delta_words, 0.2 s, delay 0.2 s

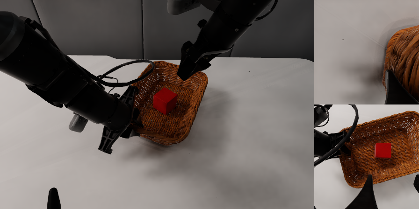R 82 202 329, -32 91 25, 63 1 78, 65. L -33 350 280, 42 86 30, 35 -46 82, 15. Camera 398, 3 69 72, 100 -5 0

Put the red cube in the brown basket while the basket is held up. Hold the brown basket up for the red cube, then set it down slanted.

R open 1 L left 1 down 4 near 2 tipnear 1 close 15
